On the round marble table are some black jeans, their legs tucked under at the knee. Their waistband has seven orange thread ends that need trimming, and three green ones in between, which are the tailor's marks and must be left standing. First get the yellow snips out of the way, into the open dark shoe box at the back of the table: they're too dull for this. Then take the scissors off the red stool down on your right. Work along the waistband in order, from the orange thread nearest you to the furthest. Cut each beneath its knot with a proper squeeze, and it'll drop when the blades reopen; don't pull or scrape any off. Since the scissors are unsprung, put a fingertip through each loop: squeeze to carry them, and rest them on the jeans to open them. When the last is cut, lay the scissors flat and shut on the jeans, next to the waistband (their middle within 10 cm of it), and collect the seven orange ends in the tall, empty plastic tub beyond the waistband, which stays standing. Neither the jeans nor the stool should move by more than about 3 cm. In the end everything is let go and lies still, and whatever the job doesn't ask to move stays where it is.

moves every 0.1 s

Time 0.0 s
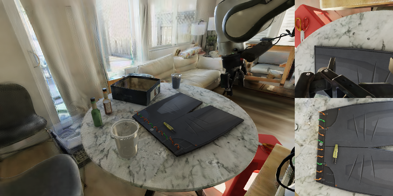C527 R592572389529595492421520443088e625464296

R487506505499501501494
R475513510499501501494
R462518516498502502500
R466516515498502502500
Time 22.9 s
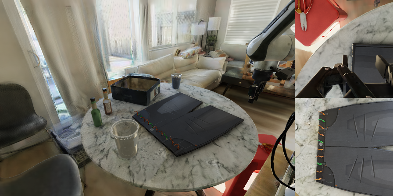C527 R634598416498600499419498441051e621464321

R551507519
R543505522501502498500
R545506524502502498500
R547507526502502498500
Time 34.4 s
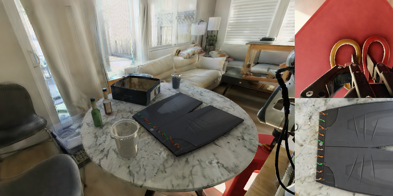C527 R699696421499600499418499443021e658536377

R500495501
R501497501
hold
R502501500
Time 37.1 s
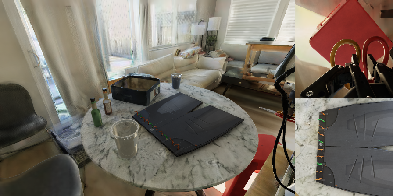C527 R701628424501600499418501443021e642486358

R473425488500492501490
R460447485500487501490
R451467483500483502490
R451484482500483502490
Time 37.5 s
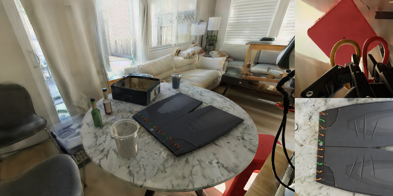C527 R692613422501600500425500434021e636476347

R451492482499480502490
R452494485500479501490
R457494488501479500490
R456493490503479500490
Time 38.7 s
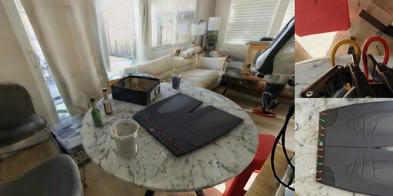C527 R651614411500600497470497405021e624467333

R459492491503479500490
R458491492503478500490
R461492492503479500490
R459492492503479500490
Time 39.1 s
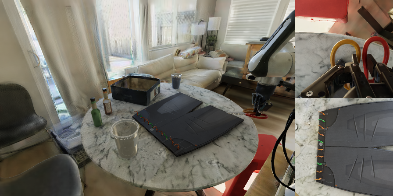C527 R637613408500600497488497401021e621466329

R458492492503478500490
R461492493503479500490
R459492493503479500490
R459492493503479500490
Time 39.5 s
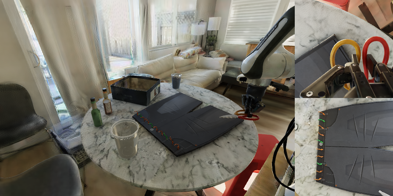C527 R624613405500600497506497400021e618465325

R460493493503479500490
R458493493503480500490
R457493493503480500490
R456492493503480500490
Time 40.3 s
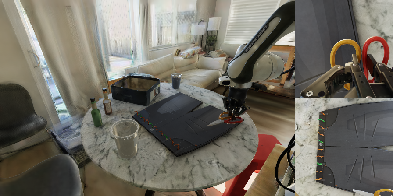C527 R600613400501600497536497407021e614464321

R467493497503488501490
R465493496502489501490
R462492496502490501490
R456492494502490502490
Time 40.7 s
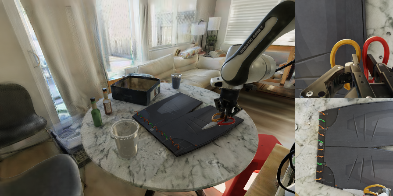C527 R589612397502600498547497412021e612464320

R464492496502493502490
R462491497502493502490
R459491498502493502490
R452491497501493502490
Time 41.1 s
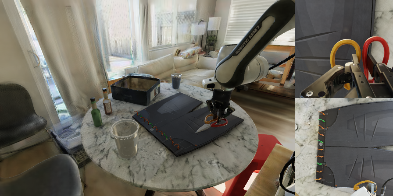C527 R579612394502600499554498416021e610464319

R461492499501495502490
R461500498500495502490
R461509498500495501490
R458515498500494501490
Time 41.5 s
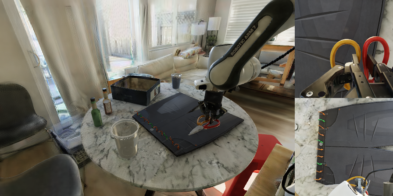C527 R568612391502600500558499419021e608464319

R466514502500495501490
R477519505500497502490
R486521508
R491523509
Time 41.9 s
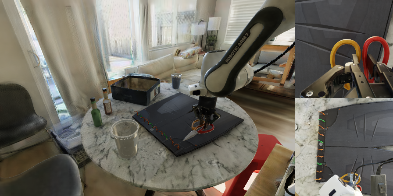C527 R563616390501600500561499420021e606466325

R493521510
R493518511
R494514511
R494512511
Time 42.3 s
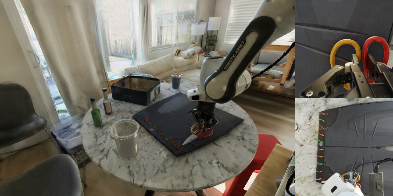C527 R563623389501600499561499420021e604468331

R494511511
R494510510
R494510510
R494507510
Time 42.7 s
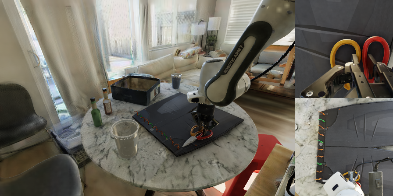C527 R563626390501600499561498420021e603469334

R493504510
R493502510
R493500509
R494500509
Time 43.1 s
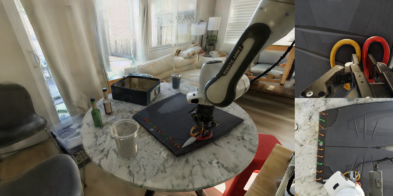C527 R562626390501600499560499420021e603470336

R494499509
R495500507
R496500505
R498501502
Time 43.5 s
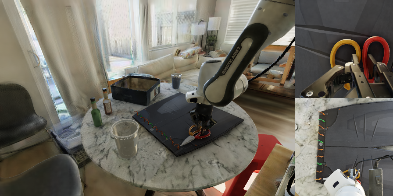C527 R561626392500600500561500421021e602470336

hold
hold
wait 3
R498501499500501500490
R496502497500503500490
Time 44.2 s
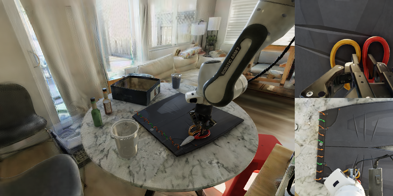C527 R561627392500600500561500420021e602470337

R494504496500504500490
R495503497500503500490
R497503498
R499502500
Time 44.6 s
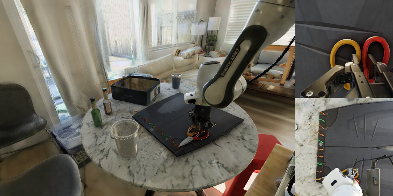C527 R559627391500600500559500419021e601470337

R500501500500501500515
R500501501500501500515
R499500500500501500515
R499500500500501500514
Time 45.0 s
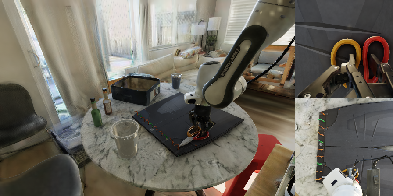C527 R559627391500600500558500419034e601471338

hold
hold
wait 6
R501501500
R501502500
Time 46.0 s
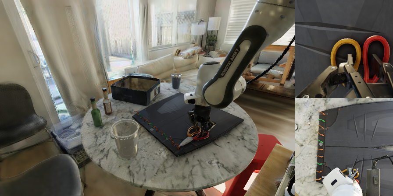C527 R559628391500600500558500418037e601471338

R500503500
R500504500
R499504500
R499504501
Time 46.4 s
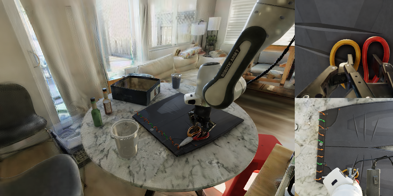C527 R559628391500600500558500418037e601471338

R499504501
R499504500
R499504500
R499504500
R499504500
R499504500
R499504500
R499504500
R499504500
R499504500
R499504500
R499504500
R499504500
R499500500
R499497500
R499497500
R499497500
R499497500
R499497500
R494497497499498500500
R490498493
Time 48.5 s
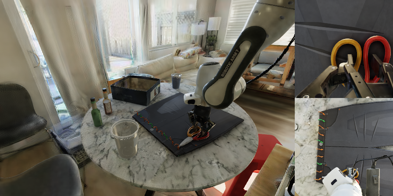C527 R559628391500600500558500419037e601471338

R488498491499497500500
R488499490499497500500
R490500492
R494500494
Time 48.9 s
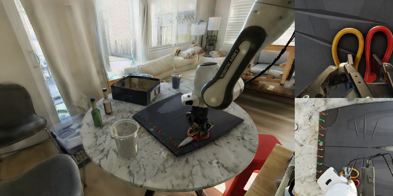C527 R555628389500600500561500421037e600471338

R496500496
R498500497499500499521
R498500498499500499521
R499500498499500499518
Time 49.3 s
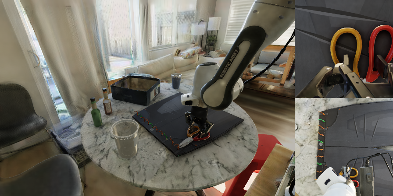C527 R555628389500600501561501421053e600471337

R500501497499500499509
R500501497
R500501497
R500501498
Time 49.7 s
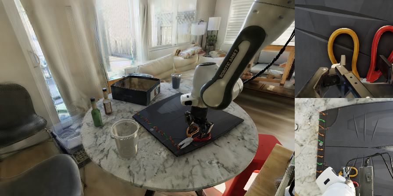C527 R555628389500600500561500421058e600471337

hold
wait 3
R498501498
R495501496
R493500495
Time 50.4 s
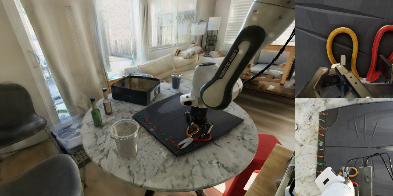C527 R554628388501600500561499421058e600471337

R494500495
R496500497
R498500499
hold
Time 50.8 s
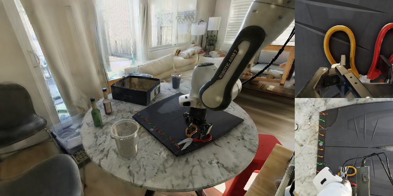C527 R553628387501600499561499421058e599471337

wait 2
R495500496
R491500492
R488500490500499500500
R489500491
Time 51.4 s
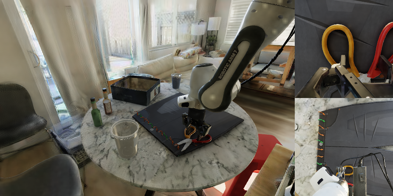C527 R550628385500600499561499421058e599471337

R491500492
R493500494
R494500494
R494500494
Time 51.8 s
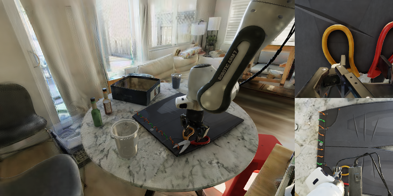C527 R548628382500600499561499421058e598471336

R495500495
R498500497
R500499499
hold
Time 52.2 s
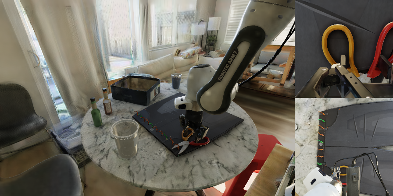C527 R547628381500600499561499421058e597471336

hold
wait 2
R501499500501499500460
R501499500501499500460
R501499500501500500460
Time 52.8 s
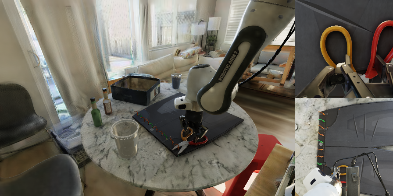C527 R547628381501600499562499422041e597471336

R501499501500500500460
R501499500500500500463
R501499500500500500464
R501499500500500500464
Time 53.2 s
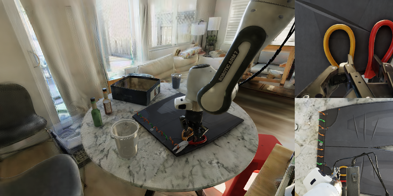C527 R547628381501600500562499422036e597471336

hold
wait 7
R501499500500500500518
R501499500500500500518
R501499500500500500518
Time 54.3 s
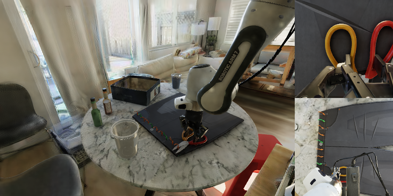C527 R547627381501600500562499422048e597471336

R501500500500500500510
hold
hold
hold
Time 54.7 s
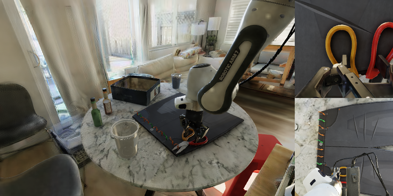C527 R547627381501600500562499422054e598471335

hold
hold
hold
hold
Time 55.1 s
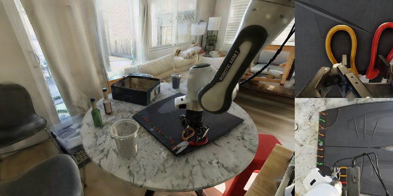C527 R547627381501600500562499421054e598471335

hold
R510502506
R520502512500501501500
R530502520
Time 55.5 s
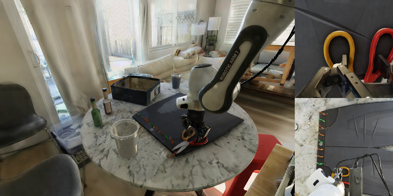C527 R551628383501600499561498421054e598471336

R532502524
R528501524
R521500521502499501510
R515499517502499501510
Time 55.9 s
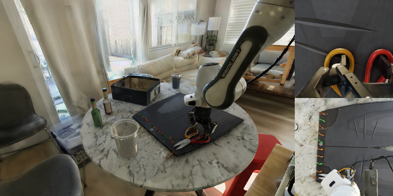C527 R560628389502600498560498420060e601471338

R510499514502499502508
R507499512
R505499511
R504499511
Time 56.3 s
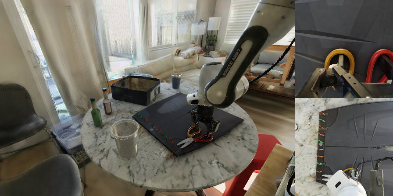C527 R564628391502600498560498420064e602471338

R504499511
R504499511
R502497510
R500495509
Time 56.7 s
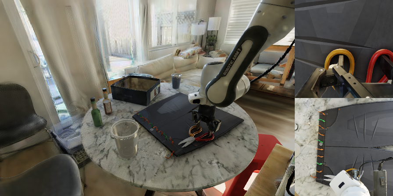C527 R566628392501600498560498420064e603471338

R498495507
R497495507
R497496506502499501460
R497496506502499501460
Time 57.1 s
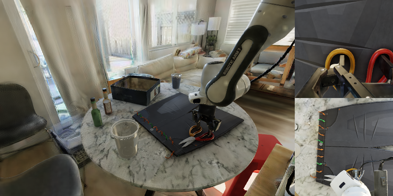C527 R566628393501600498561498420056e603470338

R497497505502499501460
R497497505502499501460
R497497505501499501460
R498498504501499501468
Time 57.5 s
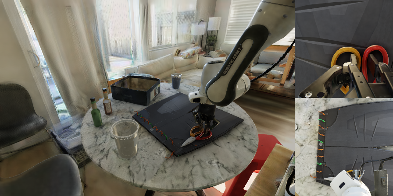C527 R566627394501600499561499421026e603470338

R498499503501500501474
R498499502500500500474
R498500500500500500474
hold
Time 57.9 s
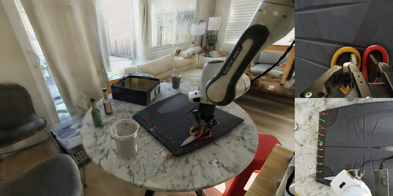C527 R565627394500600500561500421026e604470338

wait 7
R500499500
R500497500
R490497511
R480498521500502500490
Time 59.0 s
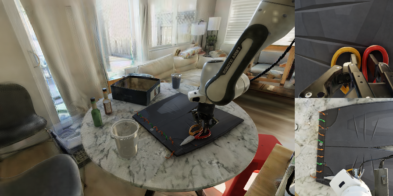C527 R564626396500600501561501421026e603470338

R472499528
R476502522
R482507511
R488511501
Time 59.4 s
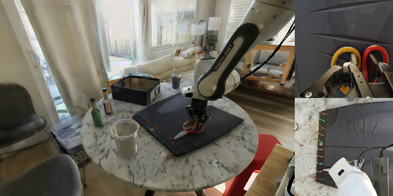C527 R558625402499600501560502420026e602472341

R493510497
R496508497
R497505498499500498514
R498504499499500498510
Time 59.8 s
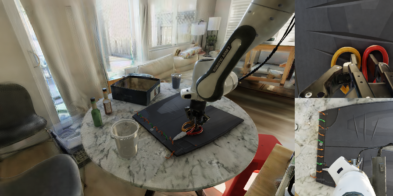C527 R557626402499600500560501420029e601473342

R498503499499500498510
R499503499
R500504499
R501504499
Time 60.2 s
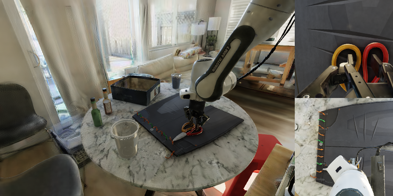C527 R556627401500600500560500420036e601473343

R501503500
R501501501
R501500501
hold
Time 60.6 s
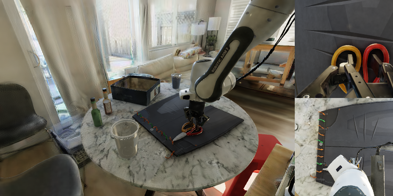C527 R556628401501600499560499420036e600474343

hold
R494499495
R487500491
R488500491
R486500490
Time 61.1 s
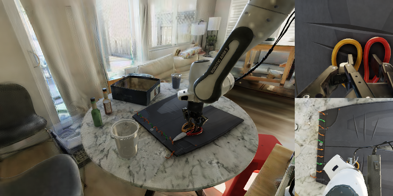C527 R553628400501600499560499420036e599474343

R488500490
R488500491500499501500
R489500492
R491500493
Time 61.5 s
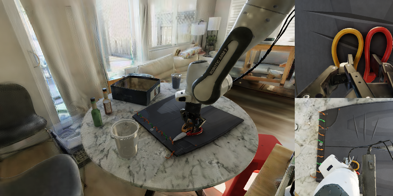C527 R550627397501600499561499421036e598474342

R494501495
R496501496
R497501497500500501522
R498501498500500501522
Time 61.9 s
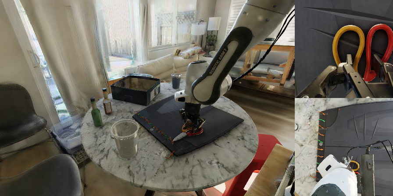C527 R550628397501600499561499421043e598474342

R498501498500500501519
R498501498500500501510
R499501499
hold
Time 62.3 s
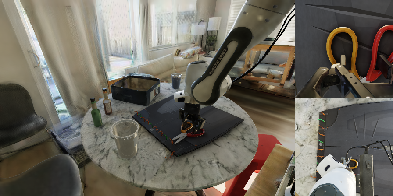C527 R549628396501600499561499421058e598474342

hold
hold
hold
hold
